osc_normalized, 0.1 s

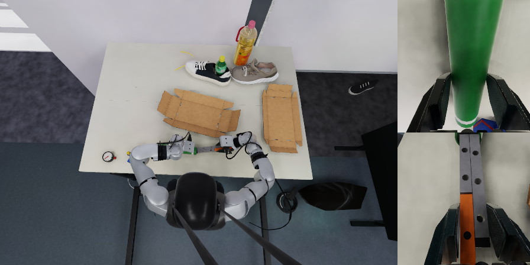R 272 -94 25, -13 75 -65, 99 17 -1, 26. L 255 122 28, 7 13 -99, -100 3 -7, 39. Camera 14 4 1000, 33 0 -95, 6 -100 2

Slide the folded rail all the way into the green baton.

[-0.021, 0.012, -0.001, -0.004, -0.005, -0.039, 1.00, 0.000, 0.000, 0.000, 0.000, 0.000, 0.000, 1.00]
